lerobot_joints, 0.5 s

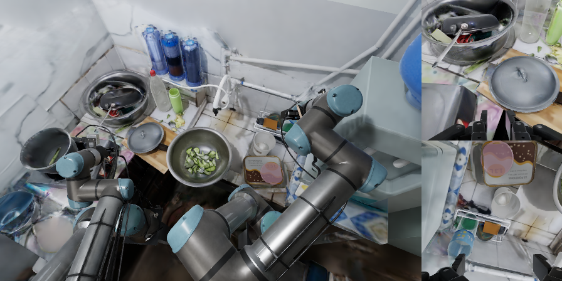R joints 45 -127 110 -94 -71 -41, 370 -350 426, 47 -1 -88, 1 100 0, 88. L joints 95 -134 152 -145 -90 -177, 306 452 207, 60 6 -80, 5 -100 -3, 28. Camera -114 -50 1077, 49 3 -87, 6 -100 -1
{"right_j1.pos": 45.1, "right_j2.pos": -126.7, "right_j3.pos": 109.8, "right_j4.pos": -93.9, "right_j5.pos": -70.9, "right_j6.pos": -40.8, "right_grip.pos": 100, "left_j1.pos": 95.4, "left_j2.pos": -133.9, "left_j3.pos": 151.8, "left_j4.pos": -144.9, "left_j5.pos": -89.8, "left_j6.pos": -177.2, "left_grip.pos": 32}

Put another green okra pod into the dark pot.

{"right_j1.pos": 45.1, "right_j2.pos": -126.7, "right_j3.pos": 109.8, "right_j4.pos": -93.9, "right_j5.pos": -70.9, "right_j6.pos": -40.8, "right_grip.pos": 100, "left_j1.pos": 96.9, "left_j2.pos": -121.5, "left_j3.pos": 148.9, "left_j4.pos": -154.5, "left_j5.pos": -90.6, "left_j6.pos": -175.9, "left_grip.pos": 32}
